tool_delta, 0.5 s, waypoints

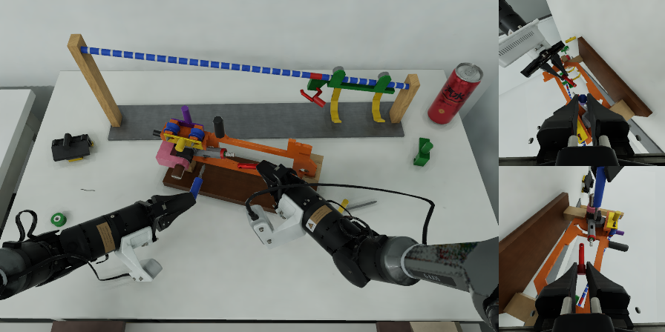R 24 569 320, -58 23 78, -30 -95 6, 13. L -117 575 261, 78 33 53, -49 85 19, 13. Camera 705, -1 87 50, 100 1 0

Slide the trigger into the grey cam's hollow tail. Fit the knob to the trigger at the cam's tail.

R492516499495497504487 L500500500500500500487
